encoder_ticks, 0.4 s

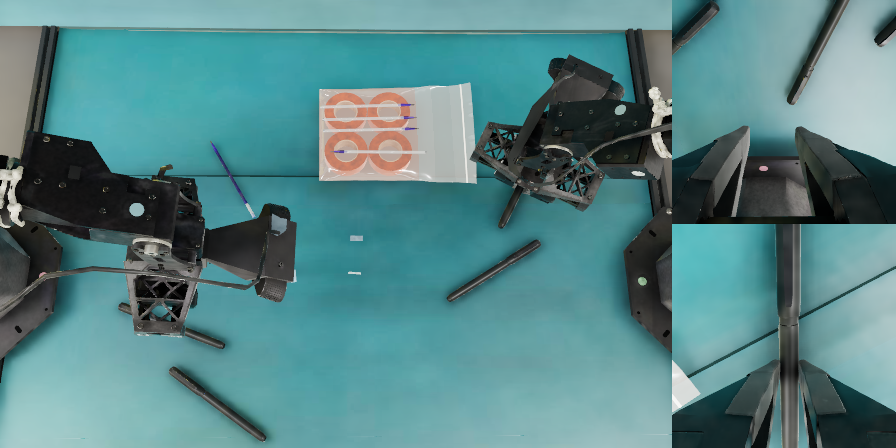R joints -24 0 46 -10 46 100, 135 -240 25, 12 -9 -99, -47 -88 3, 9. L joints -3 -4 24 0 81 -2, -17 187 146, 1 19 -98, -100 2 -1, 24. Camera -167 7 801, 30 0 -95, 1 -100 0
1770,2047,2574,1930,2576,3180,9,2016,1997,2322,2047,2972,2029,24

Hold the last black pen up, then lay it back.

1897,2031,2444,1832,2809,3095,0,2016,1997,2322,2047,2972,2029,26
